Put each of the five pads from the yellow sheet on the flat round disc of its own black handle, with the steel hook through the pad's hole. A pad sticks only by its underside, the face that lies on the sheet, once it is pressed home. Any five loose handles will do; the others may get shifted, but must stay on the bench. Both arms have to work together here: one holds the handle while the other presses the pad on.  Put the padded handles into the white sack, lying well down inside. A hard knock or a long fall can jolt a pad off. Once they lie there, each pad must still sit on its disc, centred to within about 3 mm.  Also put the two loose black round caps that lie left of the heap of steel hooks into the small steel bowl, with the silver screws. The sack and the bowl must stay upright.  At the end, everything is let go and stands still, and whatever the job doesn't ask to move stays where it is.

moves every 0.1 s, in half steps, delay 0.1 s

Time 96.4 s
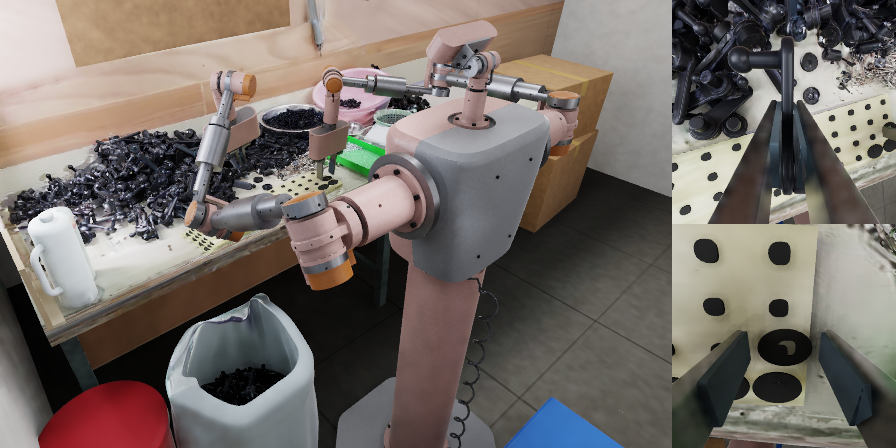C534 R490680580491599505568503573045e576612595 L431654555504590543582472551006e426645462

L617520551529498431495e537588484
L632504554536494410495e550610474
L613480543534486406495e558612468
L573468528527484418495e555594468
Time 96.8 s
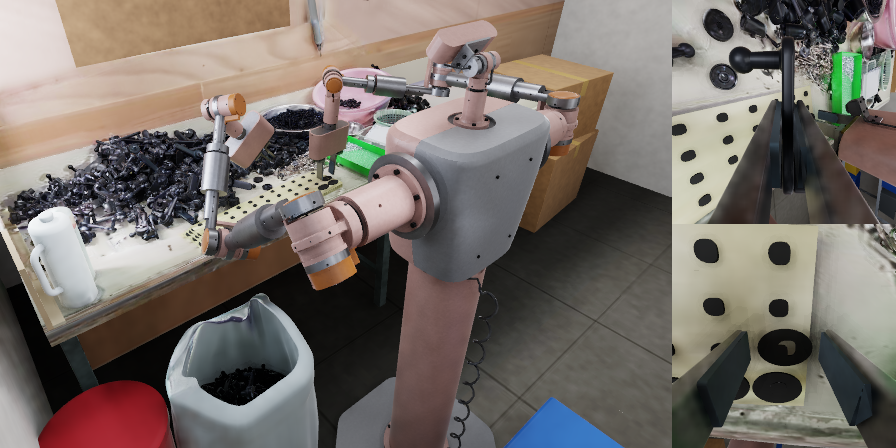C534 R490680580491599505568503573045e576612595 L456655566547561564546421541006e433660458

L534474513515490448495e538560477
L509490502507496480495e516524490
hold
hold
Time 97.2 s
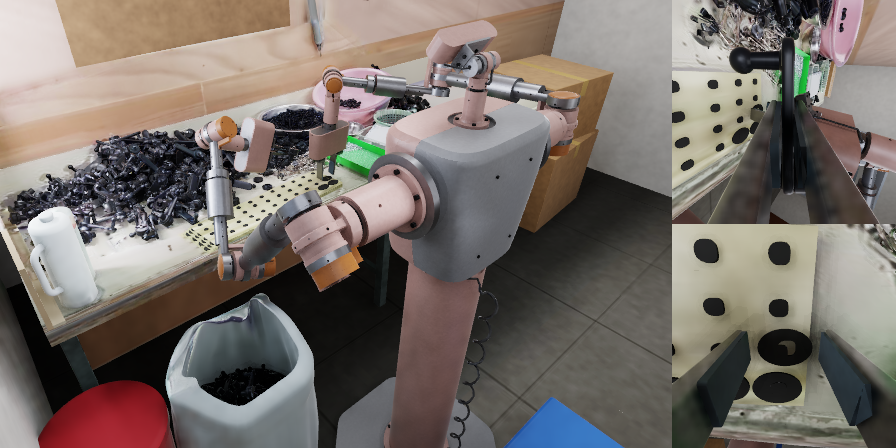C534 R490680580491599505568503573045e576612595 L460652568556544570525410537006e439670455

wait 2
R499508502
R499514502503500500500
R500514500
R500512500
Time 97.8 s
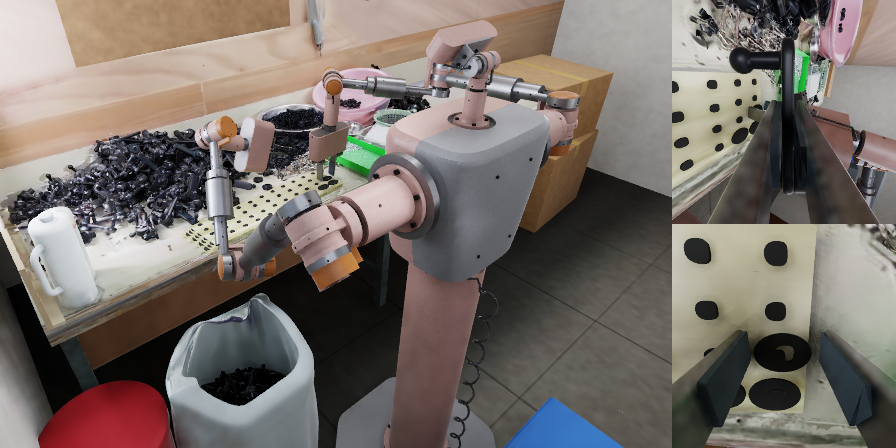C534 R490682581491599506569502573045e576612595 L460652568556544570525410537006e439670455

R500508500
R500504500
R500504500500500500495
R500504500500500500495
R500504500501500498494
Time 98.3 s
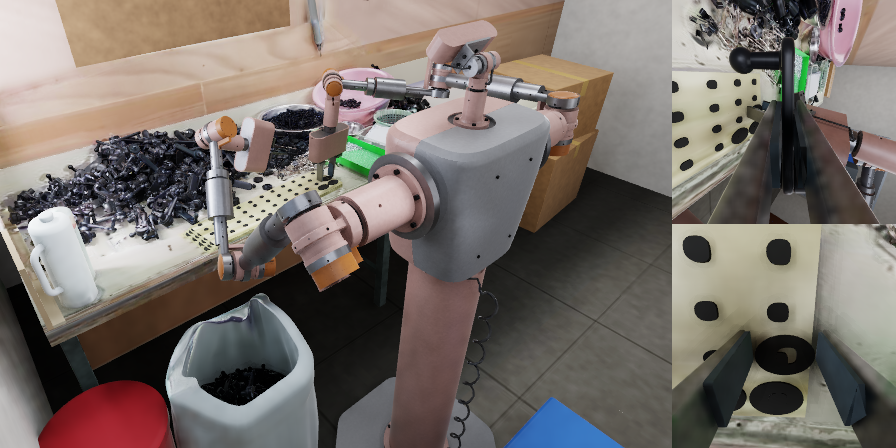C534 R490682580491599506568502573041e576613595 L460652568556544570525410537006e439670455

R501502498501500498494
R503502500500500500494
R502504501500498500495
R502504501498500499495
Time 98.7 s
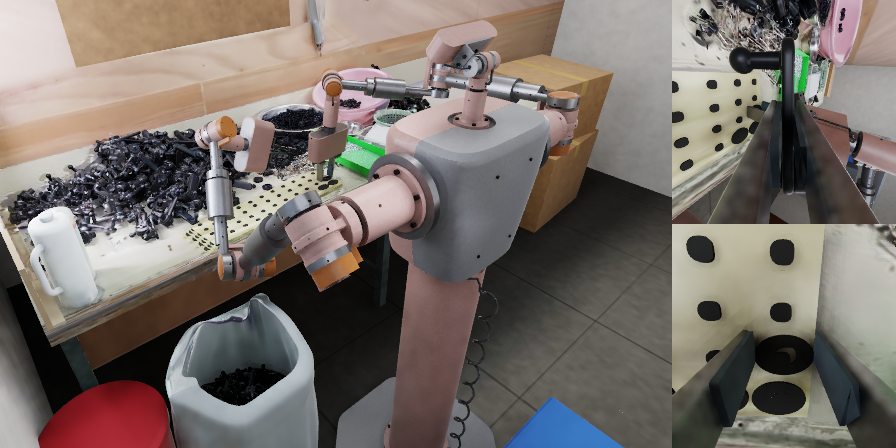C534 R489682580491599506568502573038e576613595 L460652568556544570525410537006e439670455

R503504500498500499507
hold
R500490500
R500478500
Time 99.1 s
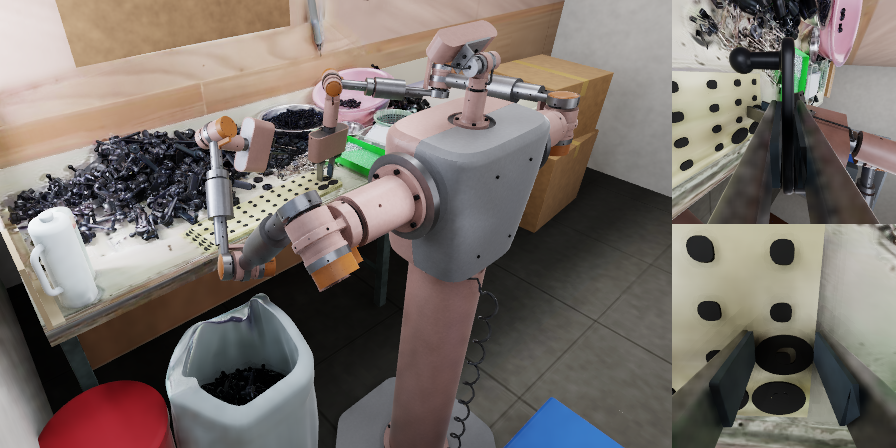C534 R490681581491599506568502573038e576612595 L460652568556544570525410537006e439670455

R500468500
R500462500
R500458500
R498458499
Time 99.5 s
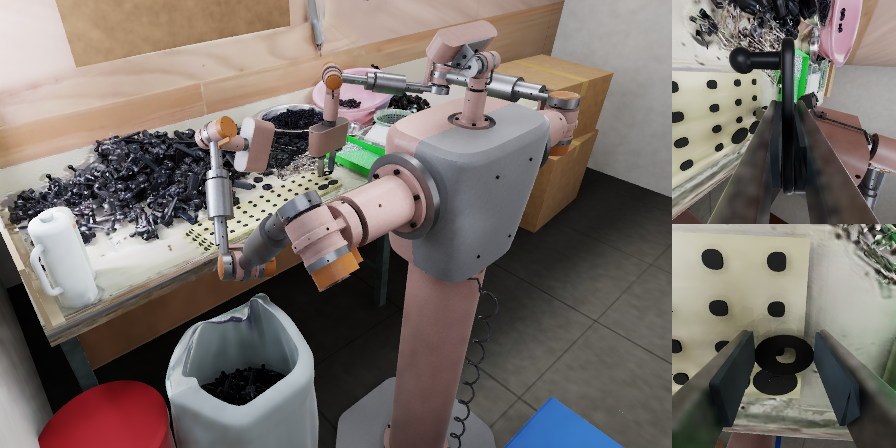C534 R490675581492599506568501573038e576609595 L460652568556544570525410537006e439670455

R498476499
R500492500
hold
hold
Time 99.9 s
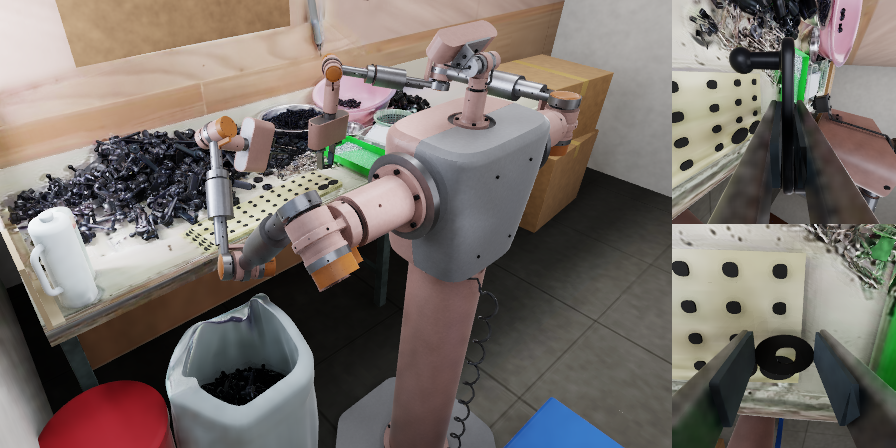C534 R490671581491599506568501573038e575606594 L460652568556544570525410537006e439670455

hold
R489466491495500503500
R480432483488498508500
R472426477484498513500
R468434473480500515500
R465436470479498516500
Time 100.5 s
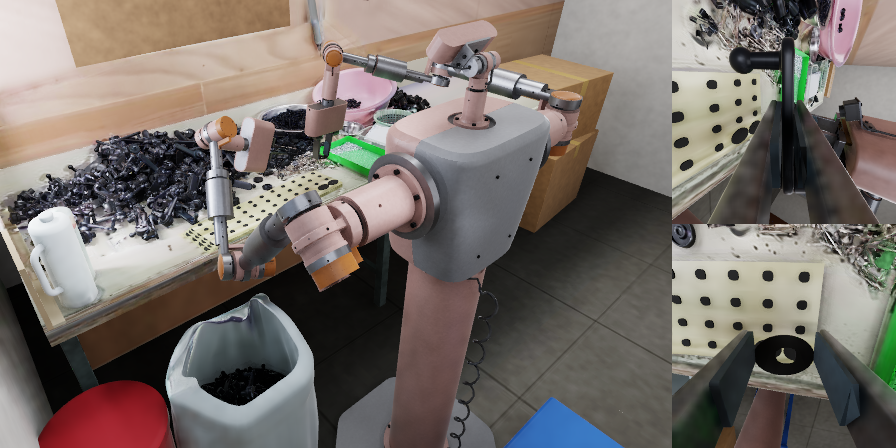C534 R485658576484599495567514573038e575603594 L460652568556544570525410537006e439670455

R465438470479498516500
R466438472479500516500
R466438472477500515500
R465438470477498515500
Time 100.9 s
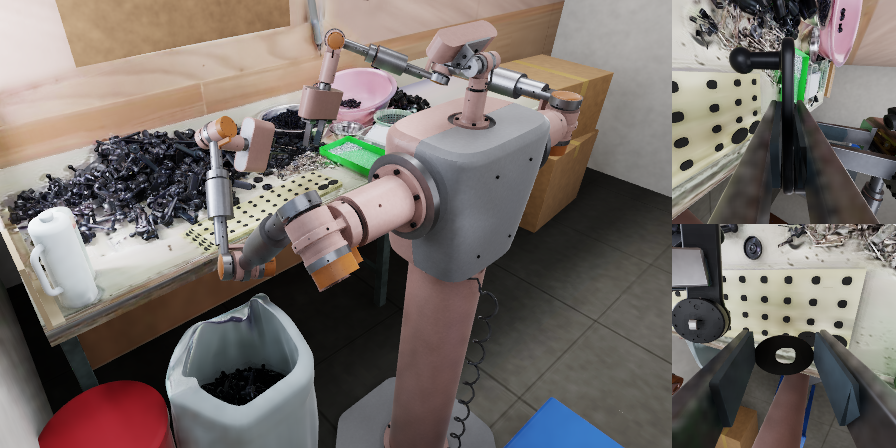C534 R478645570474594479563533570038e575601593 L460652568556544570525410537006e439670455

R465438473479498516500
R476466482487500510500
R488496493
R493508496
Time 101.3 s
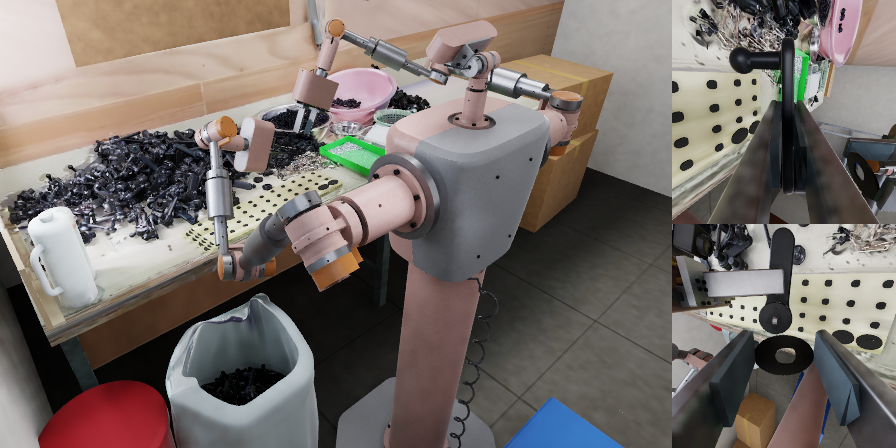C534 R473637566467589469560545566038e573601592 L460652568556544570525410537006e439670455

R493510496
R491508495
R495506496499498502500
hold
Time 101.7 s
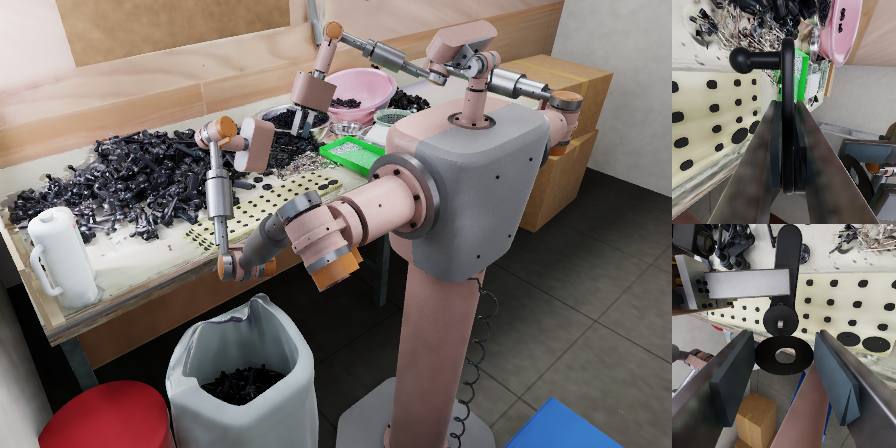C534 R471639564467589469559546566038e573601591 L460652568556544570525410537006e439670455

hold
hold
hold
R486510501
R473520501
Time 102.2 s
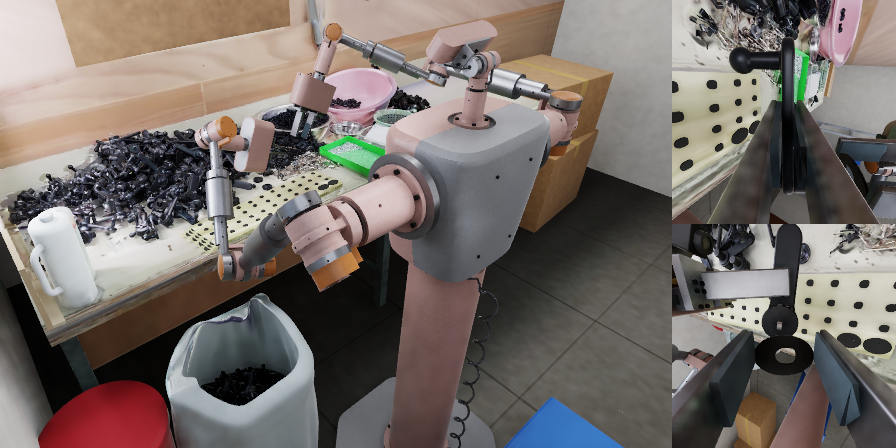C534 R470639565466589468559546567038e572602591 L460652568556544570525410537006e439670455

R474520499
R485518496
R492518494
R497514495
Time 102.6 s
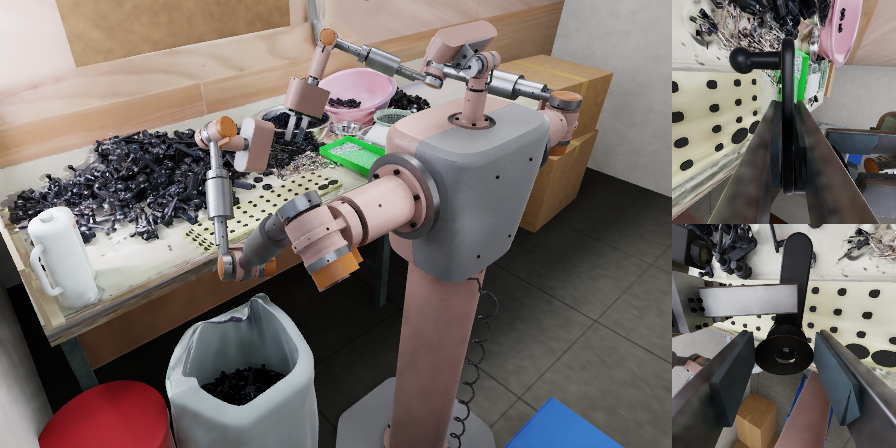C534 R467643564466589468559546566038e569603588 L460652568556544570525410537006e439670455

R498512496
R497512497
R497510497
R498510496
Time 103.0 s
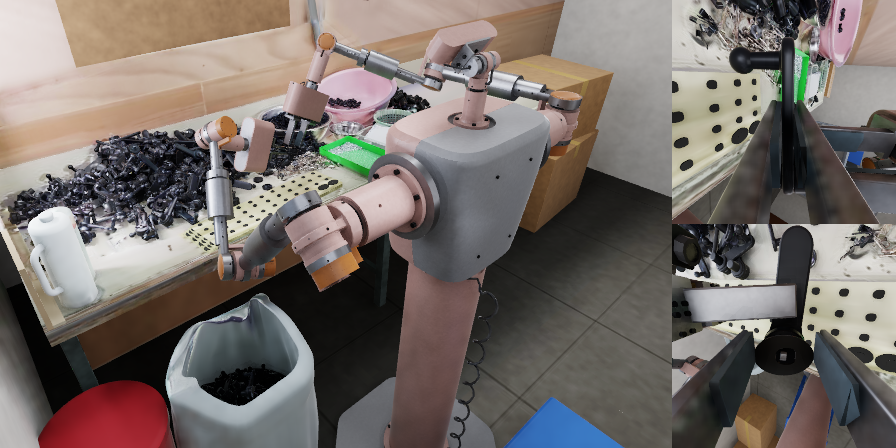C534 R466646564466589468559546566038e569604588 L460652568556544570525410537006e439670455

R497512495
R498510496
R500506497
hold
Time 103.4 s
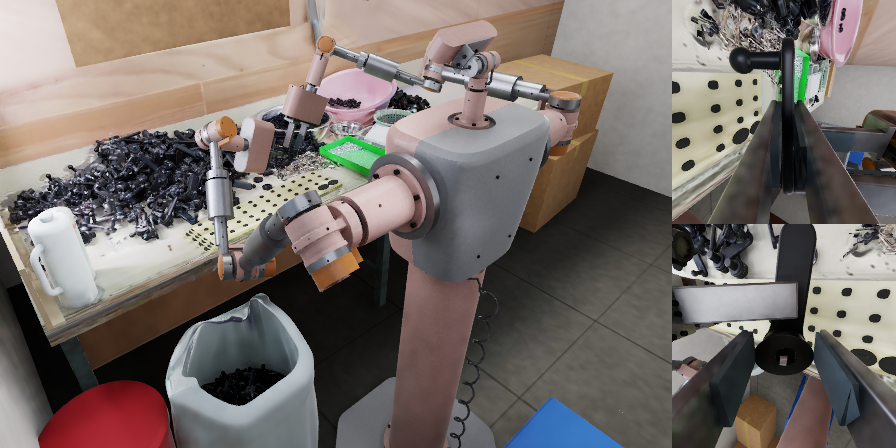C534 R466647563466589468559546566038e569605588 L460652568556544570525410537006e439670455

hold
hold
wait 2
R499500502500502500521
R500500500500500500521
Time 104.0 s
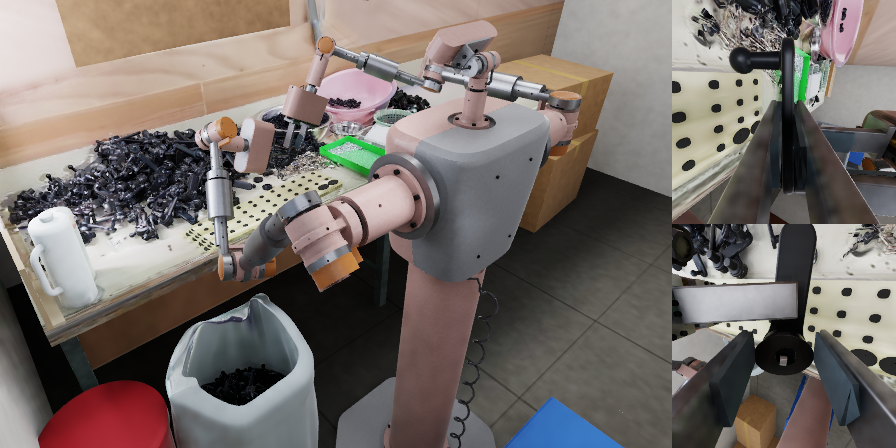C534 R465648563466589468559546566056e569605588 L460652568556544570525410537006e439670454

R500500500500500500505
hold
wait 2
R508478506
R514458514
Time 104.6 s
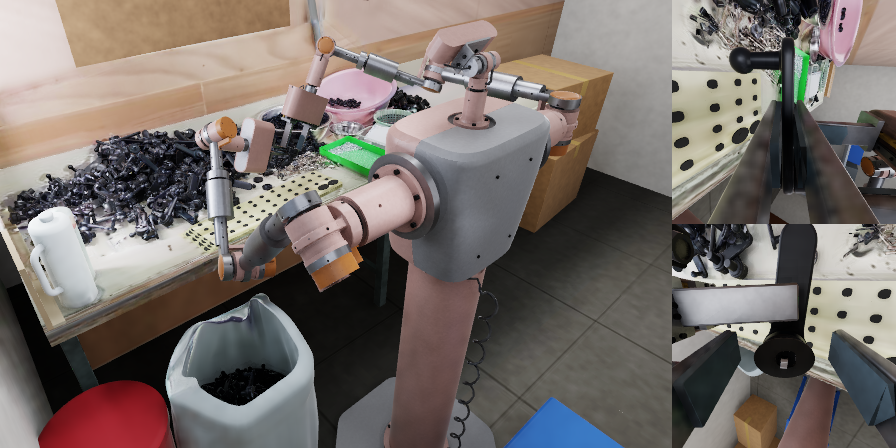C534 R466647563467589469559546566059e570604589 L460652568556544570525410537006e439670454

R536466517507500495495
R554484514513502490495
R551520511517504489494
R541550511520502485494
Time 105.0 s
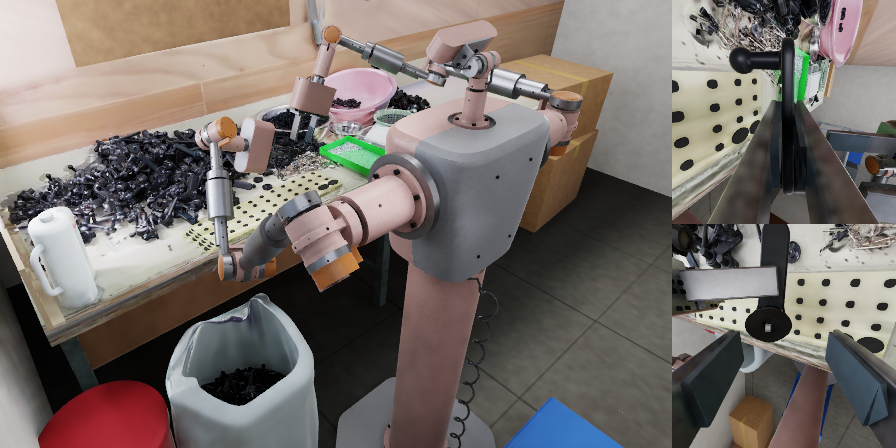C534 R474643566471592476563538568052e572602591 L460652568556544570525410537006e439670454

R535560508520502485494
R533560507519504487494
R535560508520502485494
R535558508519502484494
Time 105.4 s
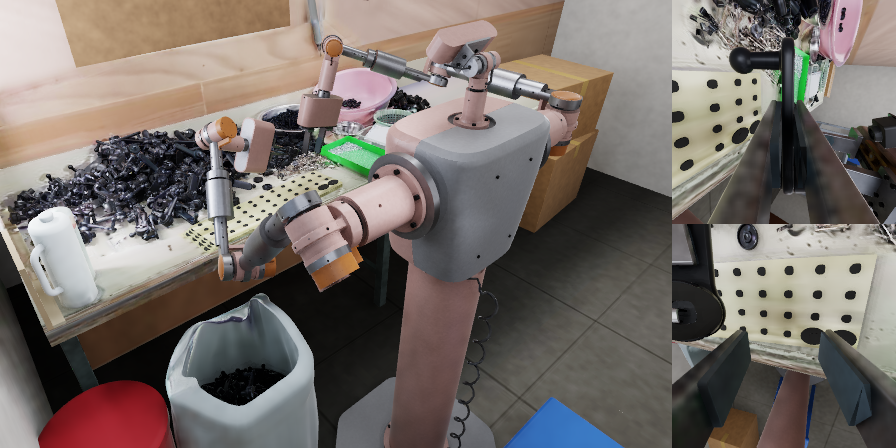C534 R482656568481598490568521571043e574603592 L460652568556544570525410537006e439670454

R535558508519504484494
R532556506519502487494
R527546505516502490494
R520536504512502492494
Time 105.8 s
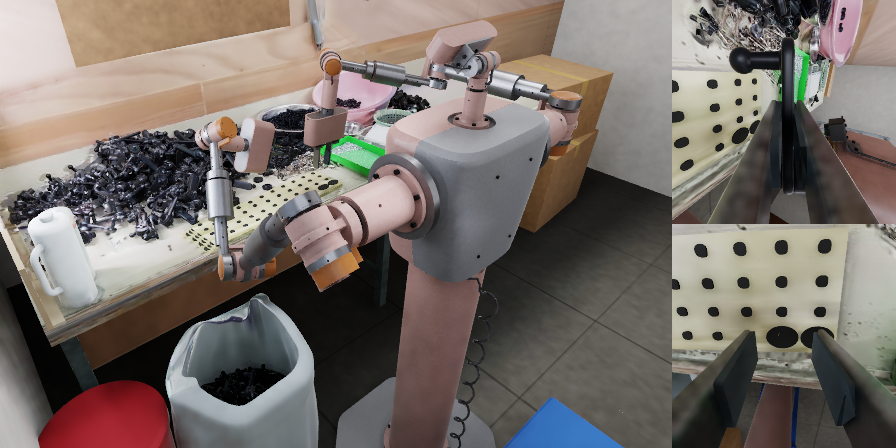C534 R488667569490599503571505570033e573605592 L460652568556544570525410537006e439670454

R513530503508500494494
R509526502504500495494
R507522501503500497494
R504518501503500500494
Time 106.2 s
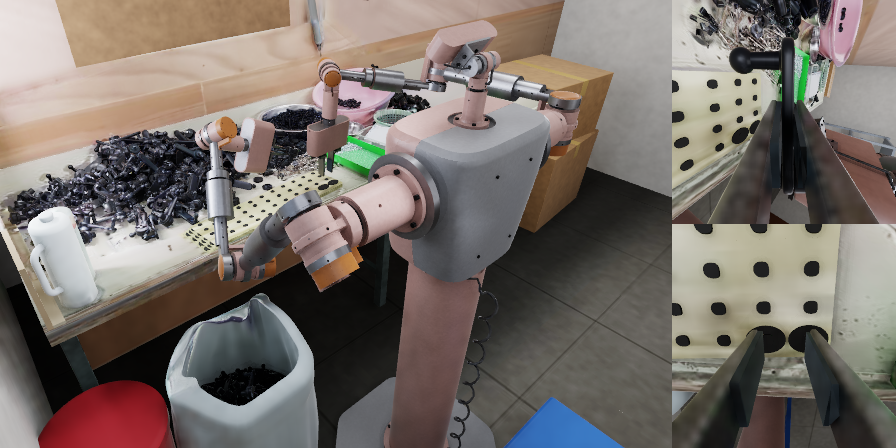C534 R491672570494600507571499570024e572607591 L460652568556544570525410537006e439670454

R503514500501500498494
R503512500501500498494
R502512501500500500494
R500512500500500500494
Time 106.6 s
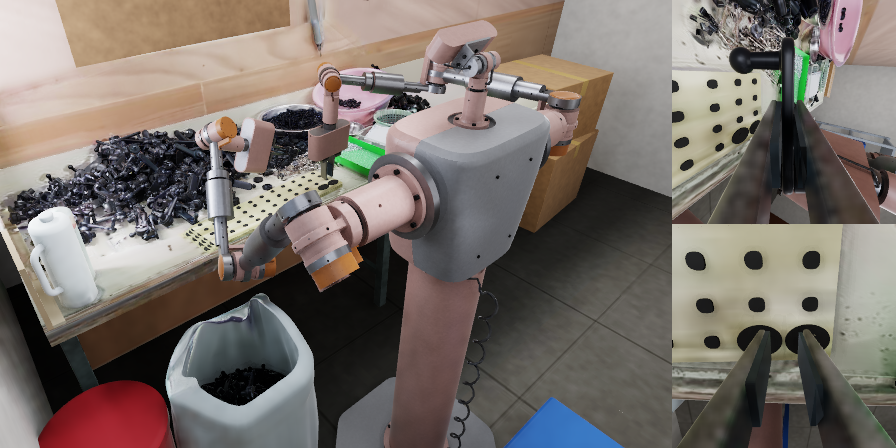C534 R491675570494600508571498570015e572608591 L460652568556544570525410537006e439670454

R500512500500502500494
R500510500
R500504500
hold
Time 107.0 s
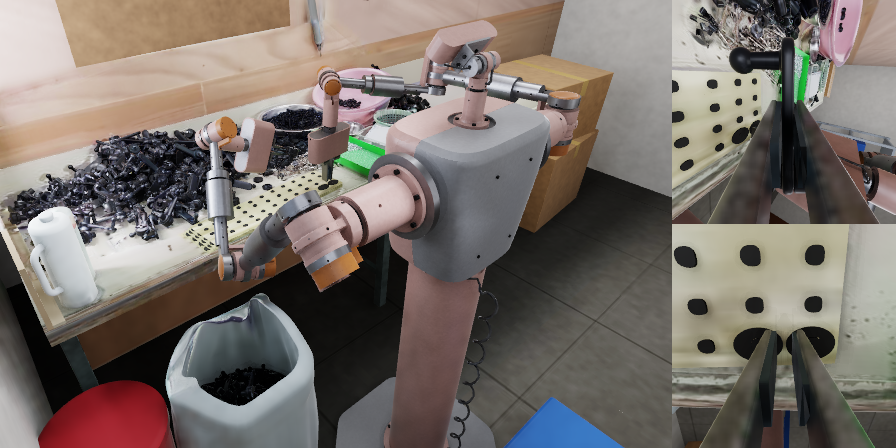C534 R491677570494600508571498570009e572609591 L460652568556544570525410537006e439670454

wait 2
L500500497e497500497
L495502491503504505495e483498486
L491502479508510512495e466494472
L487506466511514517495e451492453
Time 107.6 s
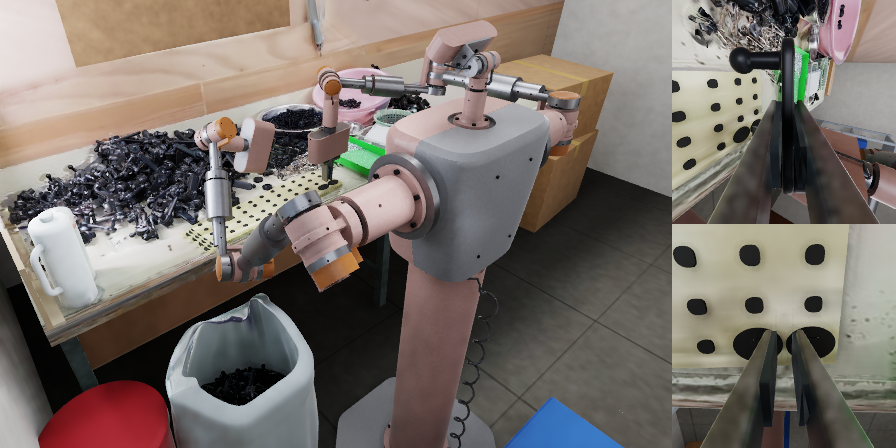C534 R491677570494600508572498570009e572609591 L460652566557544569530410533006e435669451

L486510452515516523495e438488437
L486518439516520524495e428482421
L488524427515524526495e423470409
L488530414512526526495e419460398
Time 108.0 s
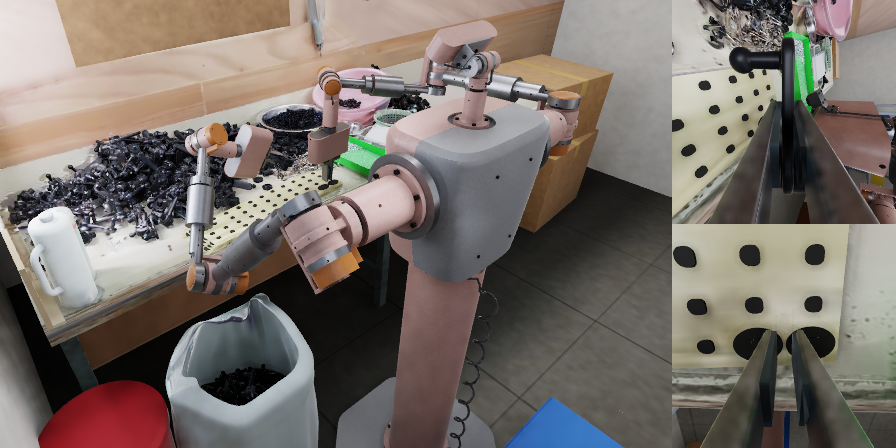C534 R491677570494600508572498570009e572609591 L458654554560546566550414515006e422664436

L491536401512528523495e421450386
L495542391512528520495e427438376
L494546380507524516495e435426369
L495544373503522513495e445416367
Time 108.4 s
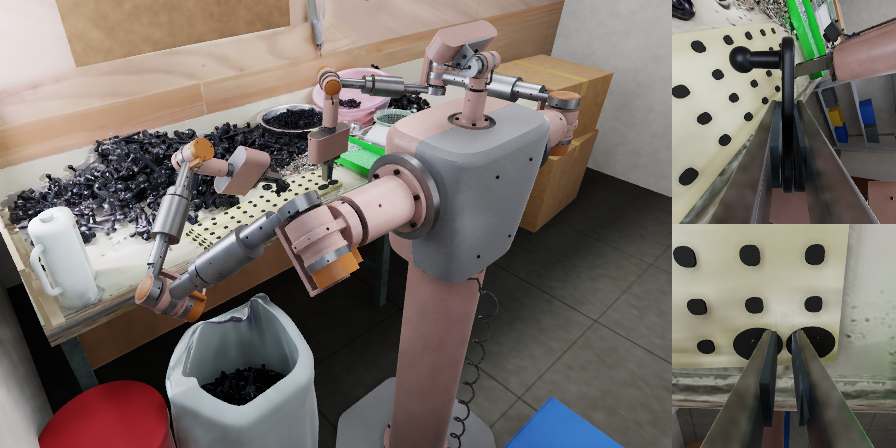C534 R491677570494600508572498570009e572609591 L458661532566549557563423494006e407652412

L494540370502518510495e457406367
L494536370502512504495e472400369
L495530373499508502495e485396375
L493522381e497394385
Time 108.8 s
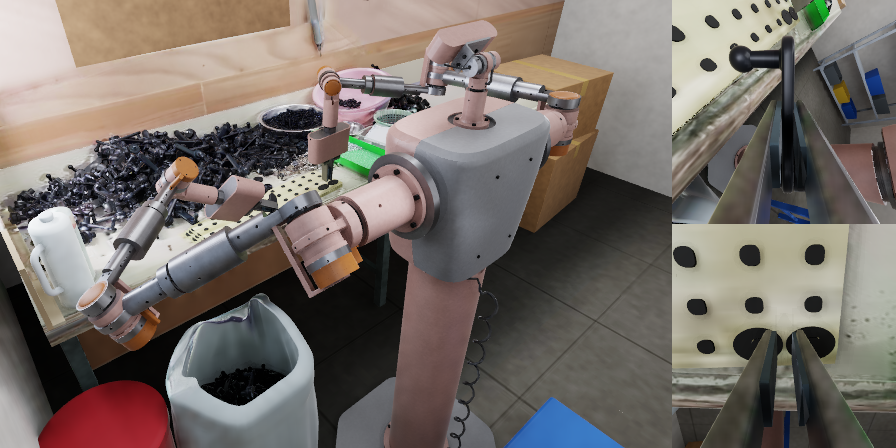C534 R491677570494600508572498570009e572609591 L458668506570550551565426483006e401633386

L490516390497496497495e509394393
L489510402498492496495e519400403
L488506414497488497495e525406414
L488504427497486497495e529414428
